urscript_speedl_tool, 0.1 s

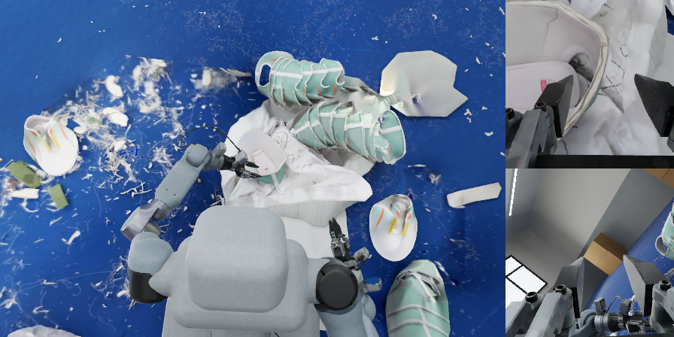R 275 1068 189, -30 -26 92, 51 77 39, 36. L 35 1344 464, 84 54 -3, 19 -35 -92, 53. Camera 1517, 1 94 33, 100 -1 0

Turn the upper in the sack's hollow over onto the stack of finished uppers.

speedl(in_tool([0.003, -0.001, 0.003, 0.00, 0.00, 0.00]), a=5) # right
rq_move(165) # right
speedl(in_tool([0.005, 0.015, 0.121, -0.03, -0.10, 0.04]), a=5) # left
rq_move(123) # left
